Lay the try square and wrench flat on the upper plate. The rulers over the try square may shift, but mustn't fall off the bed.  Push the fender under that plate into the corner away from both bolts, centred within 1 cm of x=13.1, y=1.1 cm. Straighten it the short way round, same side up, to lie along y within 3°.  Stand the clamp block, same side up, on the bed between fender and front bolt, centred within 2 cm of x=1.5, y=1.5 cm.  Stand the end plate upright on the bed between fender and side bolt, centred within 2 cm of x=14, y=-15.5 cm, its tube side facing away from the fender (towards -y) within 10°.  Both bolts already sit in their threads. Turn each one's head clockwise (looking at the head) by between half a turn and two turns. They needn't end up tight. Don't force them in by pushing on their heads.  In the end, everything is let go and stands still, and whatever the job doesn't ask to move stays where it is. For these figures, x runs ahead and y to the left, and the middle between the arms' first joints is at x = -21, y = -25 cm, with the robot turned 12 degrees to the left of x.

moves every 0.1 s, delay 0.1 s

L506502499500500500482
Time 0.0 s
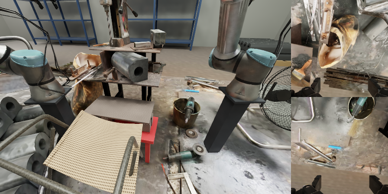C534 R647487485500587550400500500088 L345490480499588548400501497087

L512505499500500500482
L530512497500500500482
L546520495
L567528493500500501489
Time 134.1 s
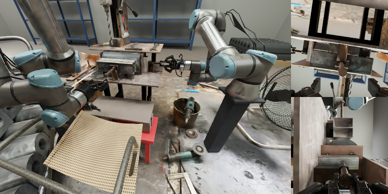C534 R524574473402500519500400499028 L434573399519500598403514519087

R500500500471500506500
R500500501459500509500
R500500501443500512500
R500500501431500515500
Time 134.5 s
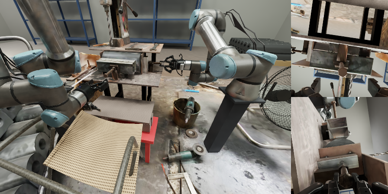C534 R524574473402500519505403525027 L434573399519500598403514519087

R500500501422500517500
R500500501416500518500
R500499501413500519500
R500499500412500519500
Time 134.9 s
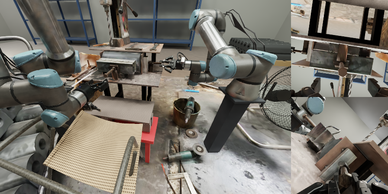C534 R524574473402500519515440578027 L434573399519500598403514519087

R500499500410501520500
R500499500409501520500
R500500501407501520500
R500500501405501521500
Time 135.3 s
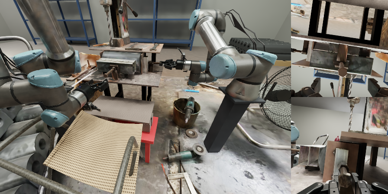C534 R524573473402500519519506598027 L434573399519500598403514519087

R500500501404500521500
R500500501402500522500
R500500501401500522500
R500500502399500522500
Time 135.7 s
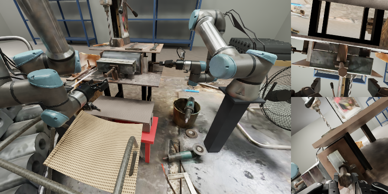C534 R524573473402500519514570570027 L434573399519500598403514519087

R500500502397500523500
R500500502395500523500
R501500502393501523500
R501500502392501523500
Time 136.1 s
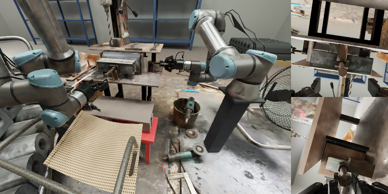C534 R524573473402500519502600510028 L434573399519500598403514519087

R500500500500500500500
R500500500500500500500
R500499500518500496500
R499498500520500496500
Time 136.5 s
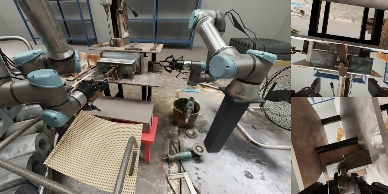C534 R524574473402500519496598480027 L434573399519500598403514519087

R499498500514500497500
R499498501507500499500
R499498501504500499500
R500498501
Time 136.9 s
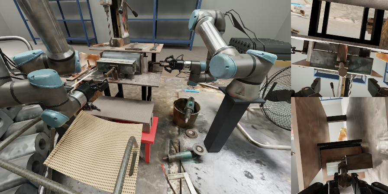C534 R524573473402500519498599490027 L434573399519500598403514519087

R500498501
hold
hold
hold
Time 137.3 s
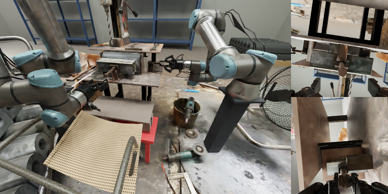C534 R524573473402500519499600492027 L434573399519500598403514519087

hold
hold
hold
R500500500500500500519
R500500500500500500519
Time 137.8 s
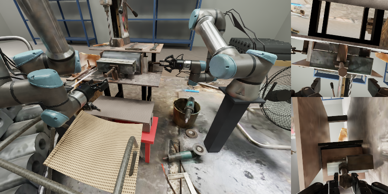C534 R524573473402500519499600492028 L434573399519500598403514519087

R500500500500500500519
R500500500500500500519
R500501500500500500510
hold
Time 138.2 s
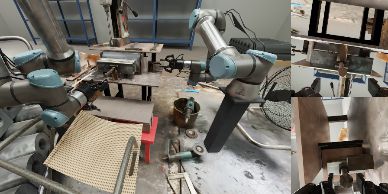C534 R524573473402500519499600492046 L434573399519500598403514519087

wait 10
R500499500498500501500
R500499500496500501500
R500499500494500502500
R500500500492500502500
R500500500494500502490
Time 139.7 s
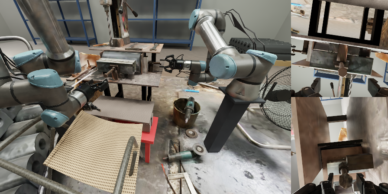C534 R524573473402500519498599488046 L434573399519500598403514519087

R500500500496500501490
R500500500498500501490
hold
hold
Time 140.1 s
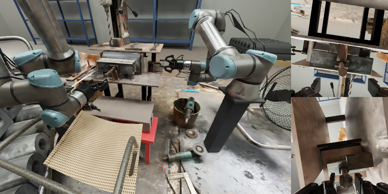C534 R524573473402500519497599485036 L434573399519500598403514519087

hold
hold
hold
hold
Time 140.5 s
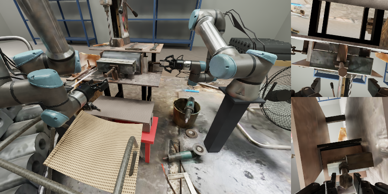C534 R524573473402499519496599485036 L434573399519500598403514519087

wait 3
R500500500500500499491
R500500500500500499491
R500500500499500500491
hold
hold
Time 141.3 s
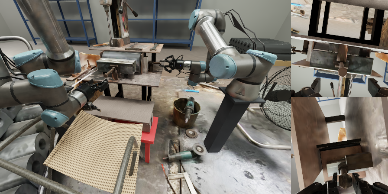C534 R524573473402500519497599484027 L434573399519500598403514519087

hold
hold
hold
hold
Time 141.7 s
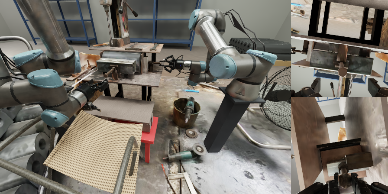C534 R524573473402500519496599484027 L434573399519500598403514519087

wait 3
R500500500495500501500
R500500500489500502500
R500500500477500505500
R500500500467500507500
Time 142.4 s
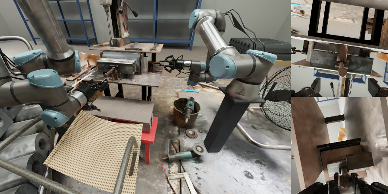C534 R524573473402500519495598479027 L434573399519500598403514519087

R500500499454499510500
R500500499444499512500
R500500499437499513500
R500500499433500514500
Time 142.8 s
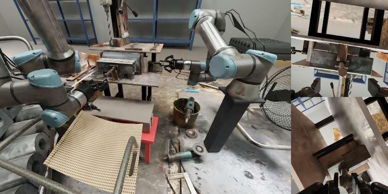C534 R524573473402500519489581443027 L434573399519500598403514519087

R500500500437500513500
R500500500443500512500
R500500500454500510500
R500500500463500508500
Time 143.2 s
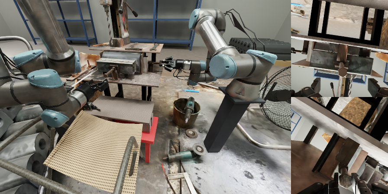C534 R524573473402500519483541411027 L434573399519500598403514519087

R500500500476500505500
R500500500485500503500
R500500500492500502521
R500500500496500501521
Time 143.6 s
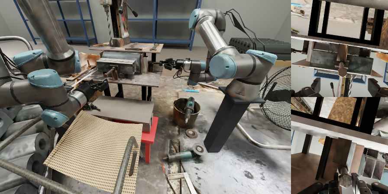C534 R524573473402500519482522404027 L434573399519500598403514519087

R500500500498500500521
R500500500499500500521
R500500500499500500513
hold
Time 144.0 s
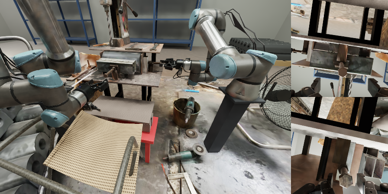C534 R524573473402500519482521404048 L434573399519500598403514519087

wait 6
R505500499501500500507
R510500498501500500507
R520500496501500500537
R528501494500500500537
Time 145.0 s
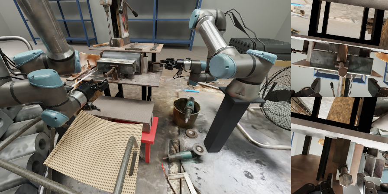C534 R526573473402500519481521404053 L434573399519500598403514519087

R530502493500500500535
R529502493499500500532
R521502495499500500523
R514501496500500500508
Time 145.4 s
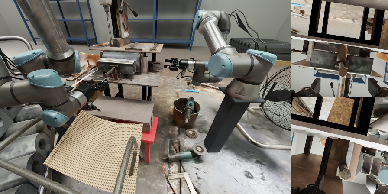C534 R533573472402500519481521404087 L434573399519500598403514519087

R508501498
R504501498
R502501499
hold
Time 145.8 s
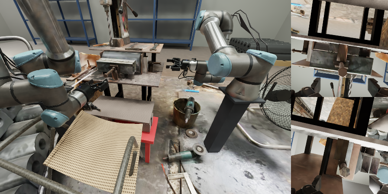C534 R534573471402500519481521404088 L434573399519500598403514519087

hold
hold
hold
hold
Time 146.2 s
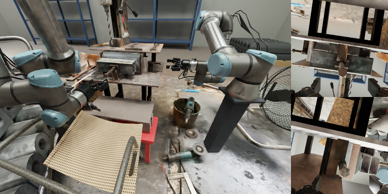C534 R535573471402500519481521404088 L434573399519500598403514519087

hold
hold
hold
hold
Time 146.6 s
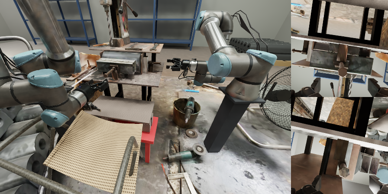C534 R535573471402500519481521404088 L434573399519500598403514519087

hold
hold
hold
hold
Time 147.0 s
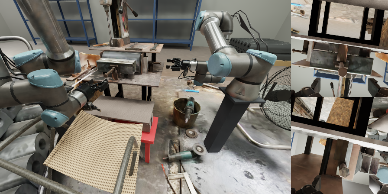C534 R535573471402500519481521404088 L434573399519500598403514519087

done
